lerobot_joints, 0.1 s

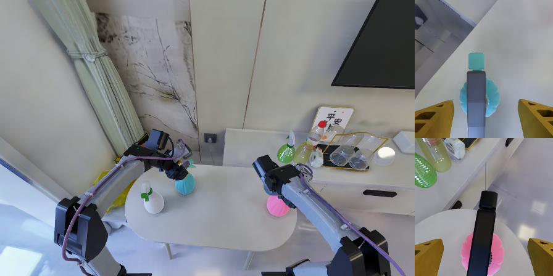R joints 20 82 67 -69 46 81, 281 -333 191, 31 -65 -70, -90 -44 0, 78. L joints -21 101 88 -47 22 31, 384 97 193, 30 -52 -80, -85 -53 2, 59. Camera -65 -14 867, 67 0 -74, -1 -100 -1
{"right_j1.pos": 20.5, "right_j2.pos": 82.1, "right_j3.pos": 67.2, "right_j4.pos": -69.0, "right_j5.pos": 45.8, "right_j6.pos": 81.3, "right_grip.pos": 83, "left_j1.pos": -20.6, "left_j2.pos": 100.6, "left_j3.pos": 88.1, "left_j4.pos": -47.4, "left_j5.pos": 22.2, "left_j6.pos": 30.6, "left_grip.pos": 63}

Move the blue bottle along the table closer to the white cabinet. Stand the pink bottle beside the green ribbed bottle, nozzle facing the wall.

{"right_j1.pos": 20.5, "right_j2.pos": 83.7, "right_j3.pos": 63.8, "right_j4.pos": -65.3, "right_j5.pos": 47.3, "right_j6.pos": 81.9, "right_grip.pos": 84, "left_j1.pos": -20.5, "left_j2.pos": 103.1, "left_j3.pos": 85.7, "left_j4.pos": -42.3, "left_j5.pos": 22.0, "left_j6.pos": 30.8, "left_grip.pos": 62}
